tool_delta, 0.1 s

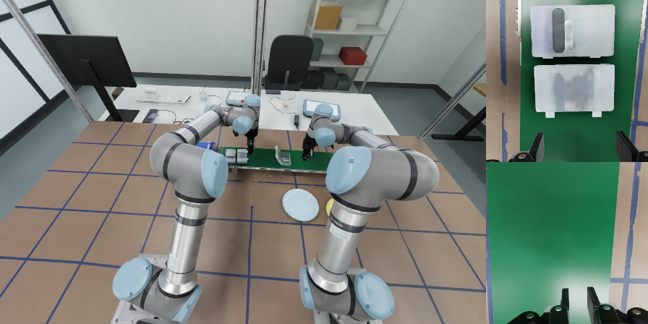R 353 809 742, -3 100 1, 0 1 -100, 21. L 51 801 793, 0 100 0, 0 0 100, 72. Camera 936, 1 75 66, 100 -2 0

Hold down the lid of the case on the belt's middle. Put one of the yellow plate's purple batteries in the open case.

R581581502499501481501 L500500500500500500501
